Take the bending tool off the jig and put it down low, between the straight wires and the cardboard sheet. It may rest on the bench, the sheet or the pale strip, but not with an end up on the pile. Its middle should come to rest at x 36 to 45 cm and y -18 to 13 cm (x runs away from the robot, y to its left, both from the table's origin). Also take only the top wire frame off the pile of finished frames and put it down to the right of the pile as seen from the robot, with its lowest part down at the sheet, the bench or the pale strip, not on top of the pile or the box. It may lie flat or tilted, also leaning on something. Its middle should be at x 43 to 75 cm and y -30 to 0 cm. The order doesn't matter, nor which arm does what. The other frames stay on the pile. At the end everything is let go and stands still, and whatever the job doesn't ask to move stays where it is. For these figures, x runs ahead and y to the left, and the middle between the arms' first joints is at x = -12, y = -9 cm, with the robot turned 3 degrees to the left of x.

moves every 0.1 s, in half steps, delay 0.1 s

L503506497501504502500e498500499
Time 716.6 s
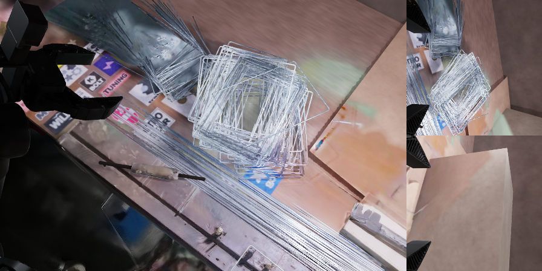C561 R635665270537528589592500461103e554691177 L464664369570557543553500415103e409677286

L513522493500512508500e495498495
L521546484498522515500e489496490
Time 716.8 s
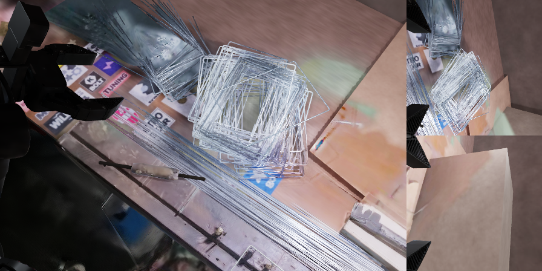C561 R635665270537528589592500461103e554691177 L464664369570557543552500414103e409677286

L530570472495534520500e482494486
L535586460493542522500e478492481
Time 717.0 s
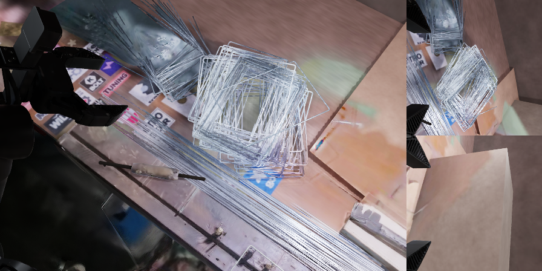C561 R635665270537528589592500461103e554691177 L466668368570561538545503411103e408677285

L534598450493546522500e476492479
L533602438493548520500e476490477
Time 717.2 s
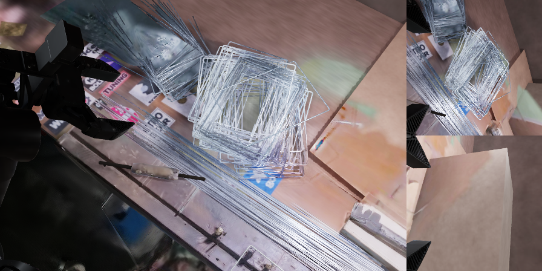C561 R635665270537528589592500461103e554691177 L470675364570566526531505405103e406676283

L527600431492546517500e476490477
L521590430491544515500e477488481
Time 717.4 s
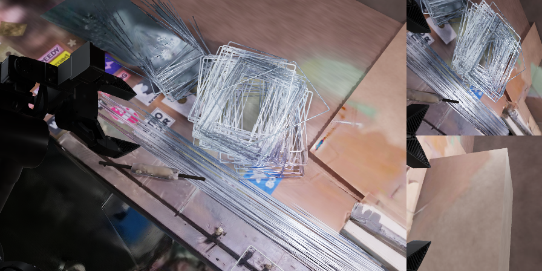C561 R635665270537528589592500461103e554691177 L474687356568572510509505401103e403675281

L514576434492538510500e479490485
L509558446493528506500e484492488
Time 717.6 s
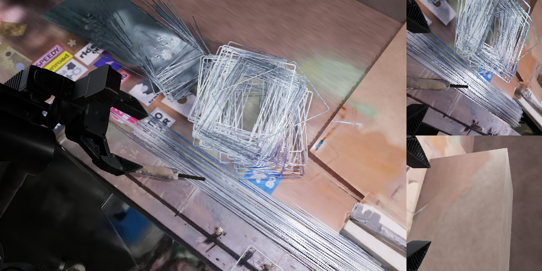C561 R635665270537528589592500461103e554691177 L476694351566575501497503400103e401674279

L502538467495516503500e490494492
L498518486497506503500e495498497
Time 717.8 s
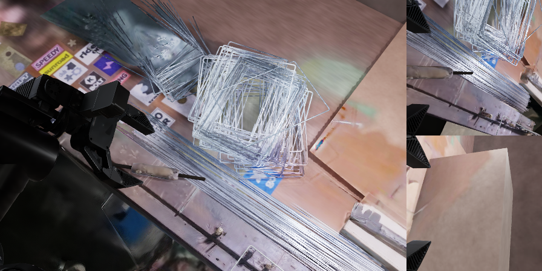C561 R635665270537528589592500461103e554691177 L477700344564576491485501401103e400673278

L499504496
hold
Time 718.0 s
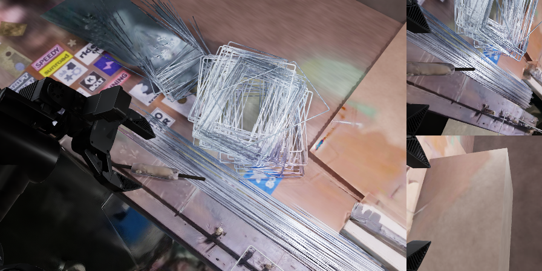C561 R635665270537528589592500461103e554691177 L477702344563577489484500401103e399673277

hold
hold
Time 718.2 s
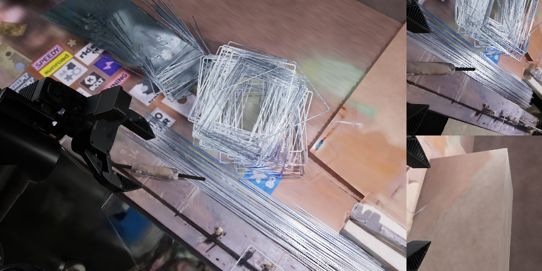C561 R635665270537528589592500461103e554691177 L477702343563577489484499401103e399673277

L504502499500500500460
L506504498500500500460
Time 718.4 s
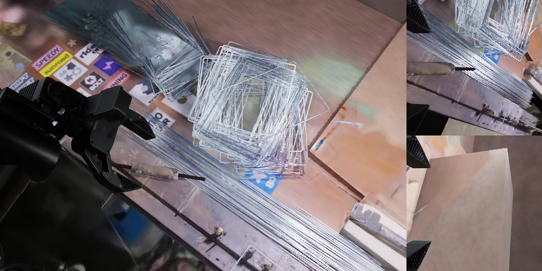C561 R635665270537528589592500461103e554691177 L477702343563577489484499401101e399673277

L506506498499500498460e482482503
L506506500499500498465e478478504
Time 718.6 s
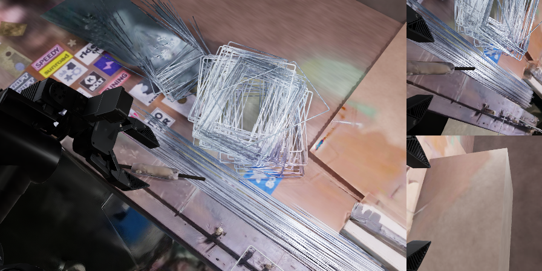C561 R635665270537528589592500461103e554691177 L478702343564576489484499401074e399673278

L498510499501500502481
L499508498501500502490
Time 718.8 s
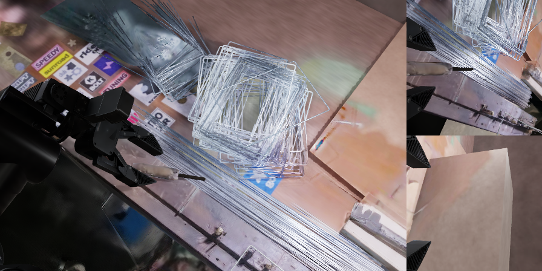C561 R635665270537528589592500461103e554691177 L479703343564576489484500401054e397671278

L503508497
L506506498e488486503
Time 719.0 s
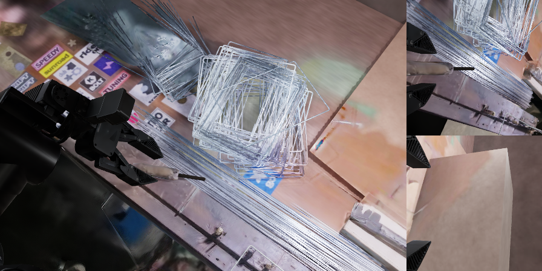C561 R635665270537528589592500461103e554691177 L479703343563576489483500401048e397670278

L506506498e486484504
L501508498
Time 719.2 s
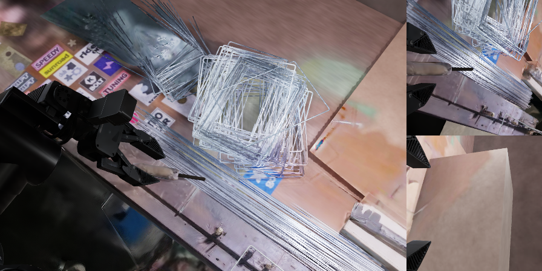C561 R635665270537528589592500461103e554691177 L480704343564576489484500401048e396670278

L503510497
L504506499
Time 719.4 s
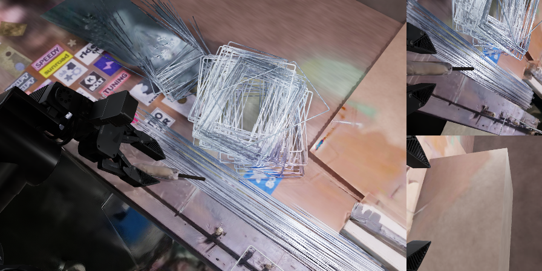C561 R635665270537528589592500461103e554691177 L480704343563577489483500401048e395669279

hold
hold
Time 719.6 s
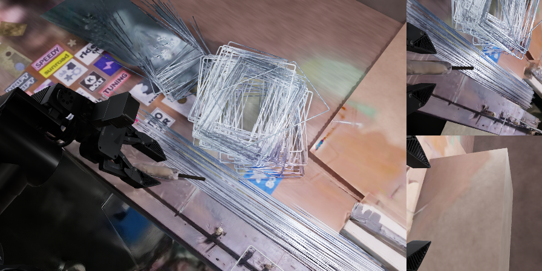C561 R635665270537528589592500461103e554691177 L480705342563577489483499401048e395669279

hold
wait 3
L500500500500498500460
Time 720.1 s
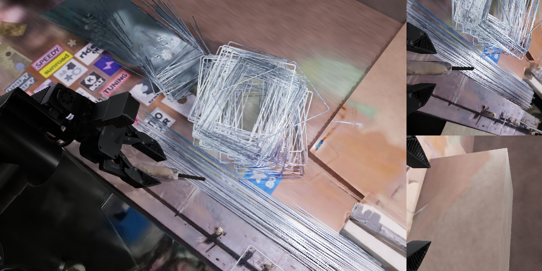C561 R635665270537528589592500461103e554691177 L480705343563577489483500401048e395669279

L500500500500498500460
L499500498500500500461
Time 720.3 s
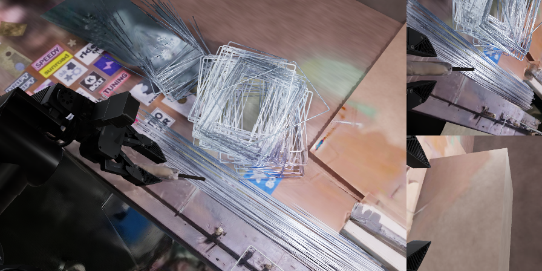C561 R635665270537528589592500461103e554691177 L480705343563577489484500401030e395669279

L499500498500500500479
L500500500500500500479
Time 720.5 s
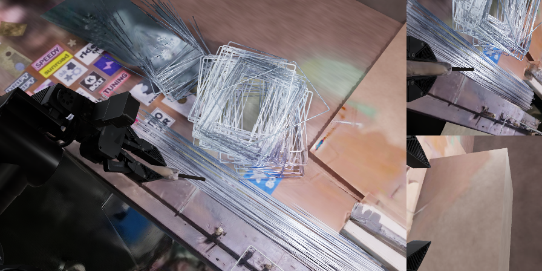C561 R635665270537528589592500461103e554691177 L480705343563577489484500401022e395669279

L500500500500500500478
L523464500500504500490
L546426500500508500490
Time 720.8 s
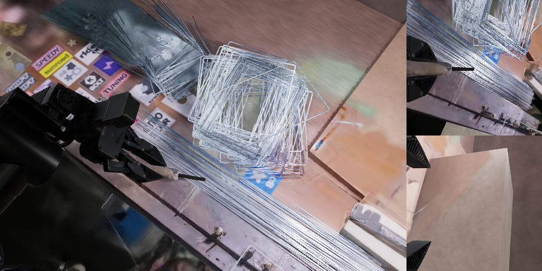C561 R635665270537528589592500461103e554691177 L481704342563577489484499401022e396668280

L577410503504516499490
L592418505504518499490
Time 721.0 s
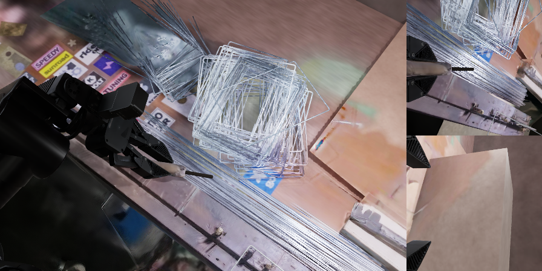C561 R635665270537528589592500461103e554691177 L486697342563577486481498402022e397667286

L599422505504518499490
L598418510506518498490e547446608
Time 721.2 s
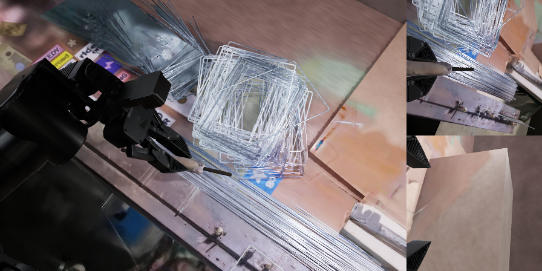C561 R635665270537528589592500461103e554691177 L495691341562576482475497403022e400663296

L596416510506518498490e556442603
L594416513506518498490
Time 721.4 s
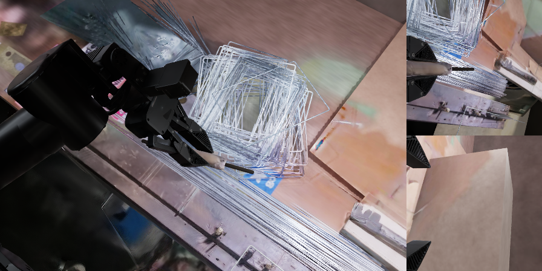C561 R635665270537528589592500461103e554691177 L502686341561576479471497404022e404660303

L598414512506518498490
L598412510505516497490
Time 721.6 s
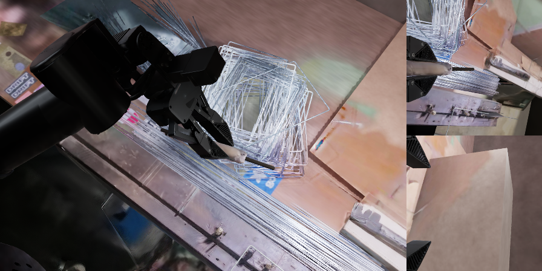C561 R635665270537528589592500461103e554691177 L511679341559577475465497406022e410655313

L601410509505516497490
L601412507503518497490
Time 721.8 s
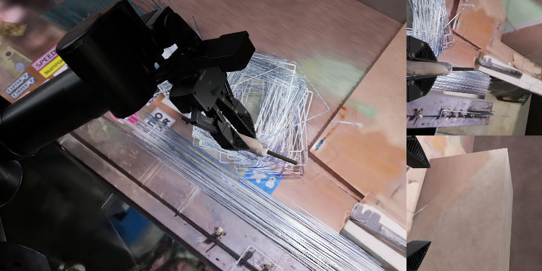C561 R635665270537528589592500461103e554691177 L522671342557577472458497409022e422651321

L565440504503512497490
L526468504505504497490e516476514
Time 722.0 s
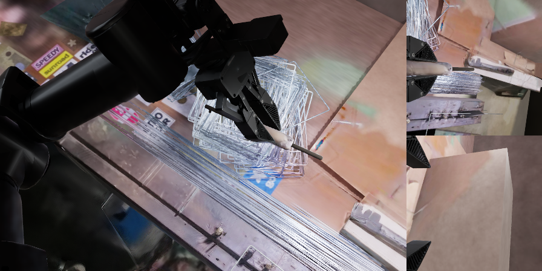C561 R635665270537528589592500461103e554691177 L531664342556577469453498412022e430647326

L503492503e495488503
L497496505
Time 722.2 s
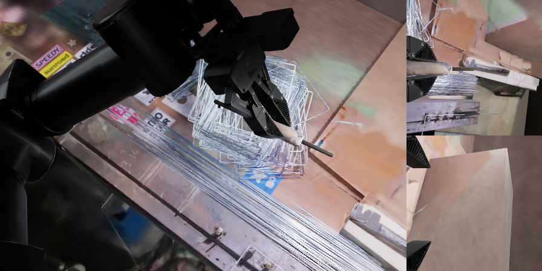C561 R635665270537528589592500461103e554691177 L533662342556577469452499412022e432646327

L501496502
hold
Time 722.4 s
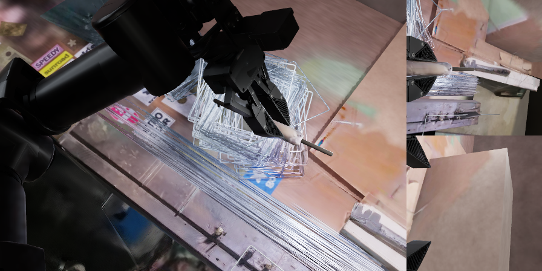C561 R635665270537528589592500461103e554691177 L533662342556577469453499412022e432645327

hold
hold
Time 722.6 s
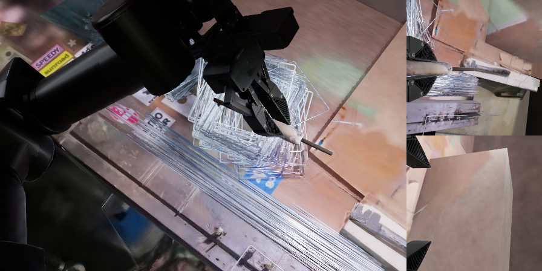C561 R635665270537528589592500461103e554691177 L533662342556577470453500412022e432645327

hold
L516512498498500499490e510504499
L562542490493504498490e542516501
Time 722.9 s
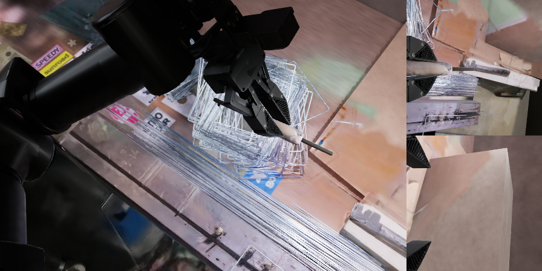C561 R635665270537528589592500461103e554691177 L533662342557577469453500412022e433645327

L619582473491510498490e583526501
L665616444489514499490e619530498
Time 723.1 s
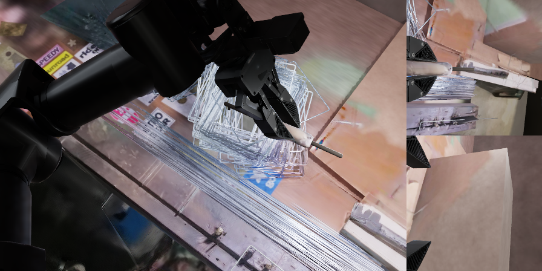C561 R635665270537528589592500461103e554691177 L541667342557575468452499413022e437647328

L687632416494514500490e638526489
L682634399499516502490e641518478
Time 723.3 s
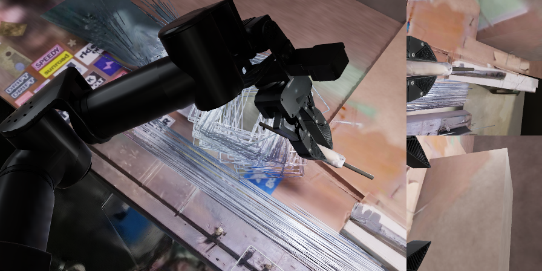C561 R635665270537528589592500461103e554691177 L553676339557574464449497414022e446649328

L658622394505516503490e633508471
L622596412507512502490e606500470
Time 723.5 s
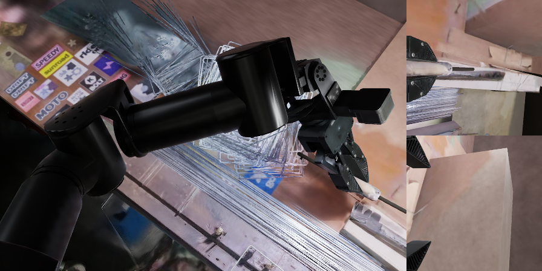C561 R635665270537528589592500461103e554691177 L576693327554575461444497417022e462652325

L574558441507508502490e569498478
L531522477e530496490
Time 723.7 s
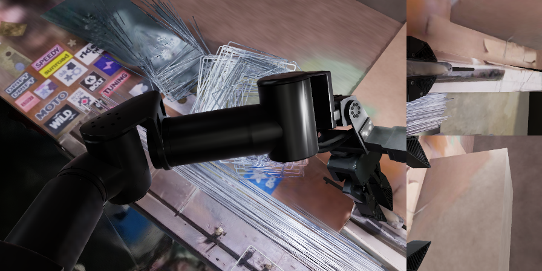C561 R635665270537528589592500461103e554691177 L586702319552576461441499419022e471652322

L509502496
hold
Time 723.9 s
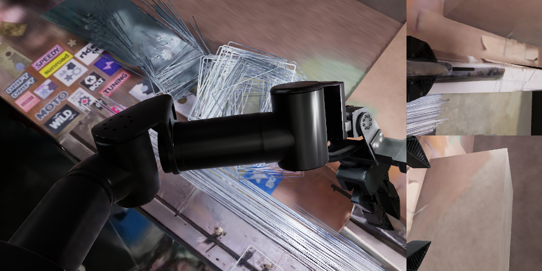C561 R635665270537528589592500461103e554691177 L588704317551577461440500420022e474651321

hold
hold
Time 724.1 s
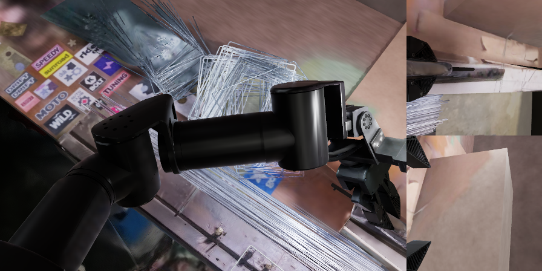C561 R635665270537528589592500461103e554691177 L589704317551577461440500420022e474651322

L500502500
L500506500
L500508500
L500512500
L500512500
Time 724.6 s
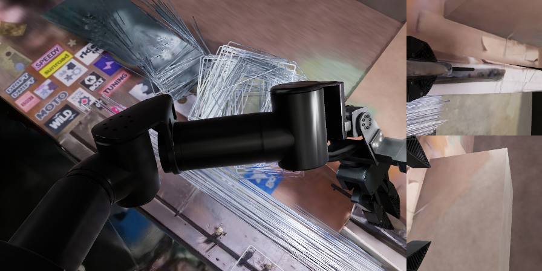C561 R635665270537528589592500461103e554691177 L589704318551577462440500420022e474652321

L499510498
L501510498
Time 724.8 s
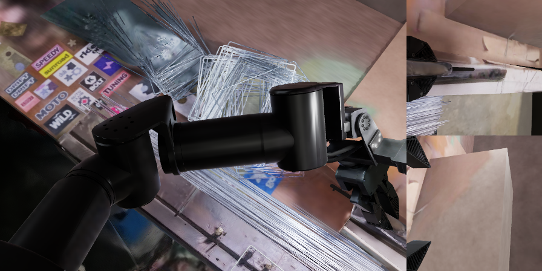C561 R635665270537528589592500461103e554691177 L589705318551577462440500420022e474652321

L501508498
L499506498
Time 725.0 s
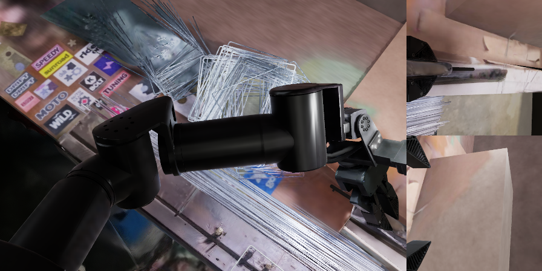C561 R635665270537528589592500461103e554691177 L589706318551577462440500420022e474652321

hold
hold
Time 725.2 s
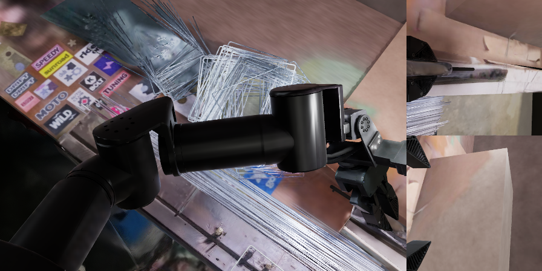C561 R635665270537528589592500461103e554691177 L589706318551577461440500420022e474652321

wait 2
L500502500500500500520
L500502500500500500520
L500502500500500500517
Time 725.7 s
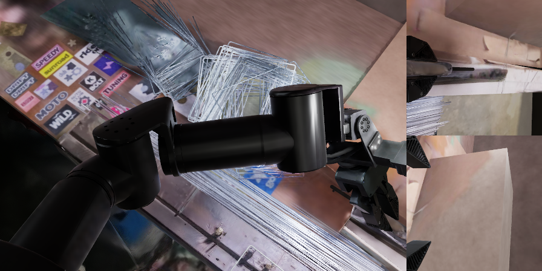C561 R635665270537528589592500461103e554691177 L589706318552577461440500420028e474652321

L500502500500500500507
hold
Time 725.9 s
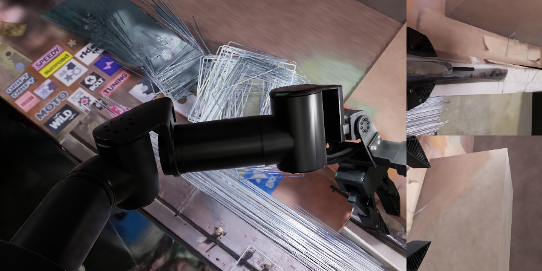C561 R635665270537528589592500461103e554691177 L589706318552577461440500420039e474652321

hold
hold
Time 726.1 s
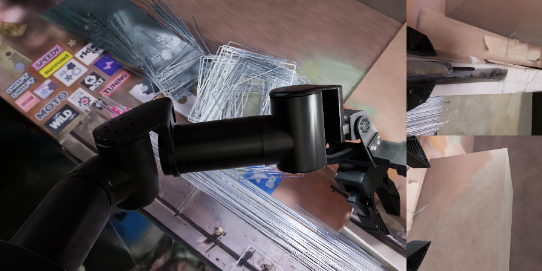C561 R635665270537528589592500461103e554691177 L589706318552577461440500420040e474652321

hold
L481462513500496500500
L462426529500490500500
L443410550501486498500
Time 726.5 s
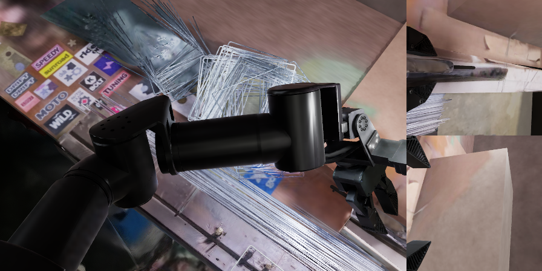C561 R635665270537528589592500461103e554691177 L586703318552577462442499419040e472652322

L430418558501484498500
L424428563500484500500
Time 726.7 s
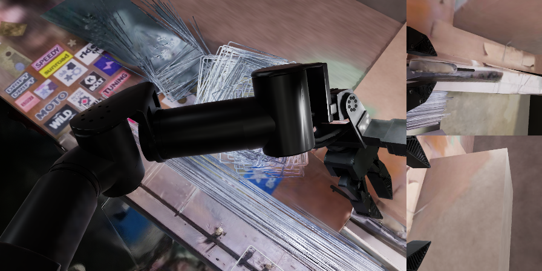C561 R635665270537528589592500461103e554691177 L580694323554576465446499416040e466649325

L424428563502484499500
L423426561502482499500
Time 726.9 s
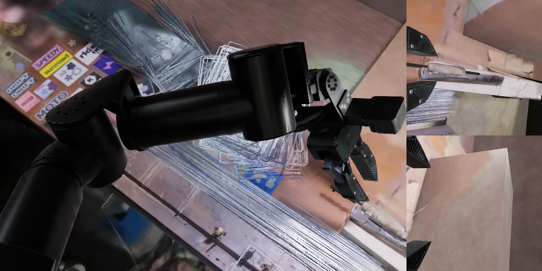C561 R635665270537528589592500461103e554691177 L575689327555576467450499414040e461647327

L423426561502482499500
L423426561502484499500
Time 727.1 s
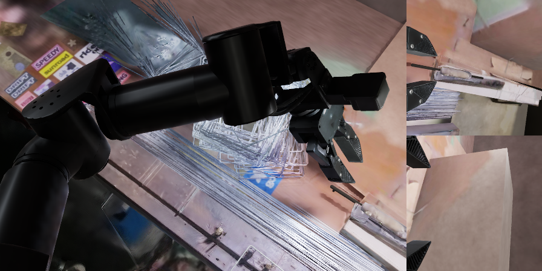C561 R635665270537528589592500461103e554691177 L565681335557577471457499410040e452644330

L423426560502484499500
L423426561501482498500
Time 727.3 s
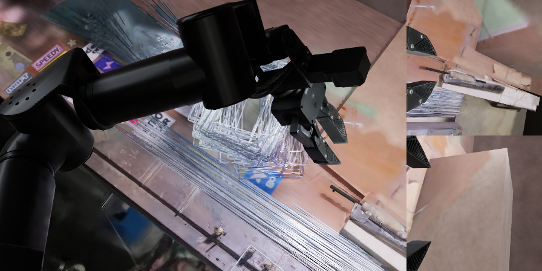C561 R635665270537528589592500461103e554691177 L560676339558577474460499408040e448642331

L423426561501482498500
L452454537500490500500
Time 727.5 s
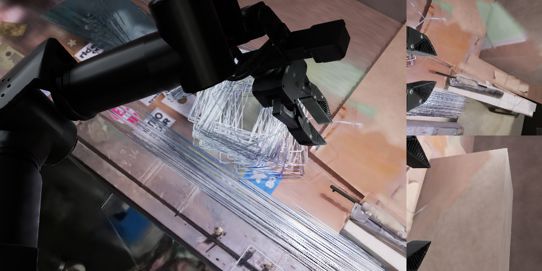C561 R635665270537528589592500461103e554691177 L552669345560577477466499406040e442638331

L483480513
hold
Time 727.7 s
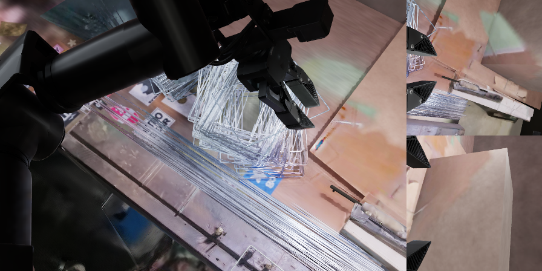C561 R635665270537528589592500461103e554691177 L546663349561576480470500405040e438635331

hold
L501500504500496500500e499502498
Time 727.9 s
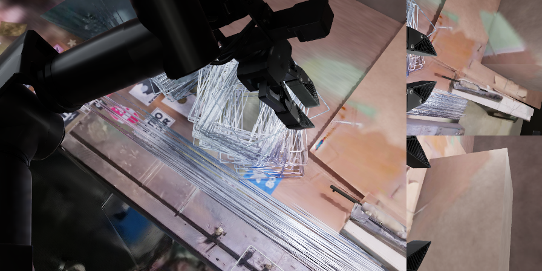C561 R635665270537528589592500461103e554691177 L546663349561576480470499405040e438635331

L503504520501490496500e497510497
L508508539499480490500e494522493
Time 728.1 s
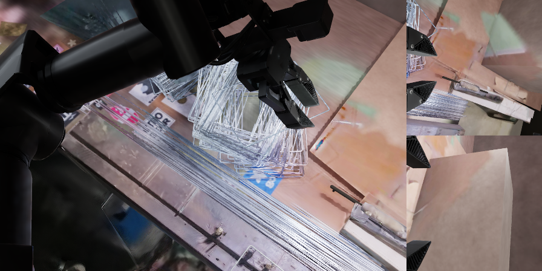C561 R635665270537528589592500461103e554691177 L547663351562576482472500404040e438636331

L504520557499470488500e491532490
L494530574497462490500e491538488
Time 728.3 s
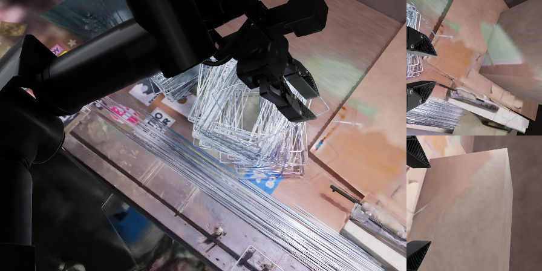C561 R635665270537528589592500461103e554691177 L547663354565574486477501403040e437637331

L482538583497456490500e490544484
L469546589496454493500e485546481
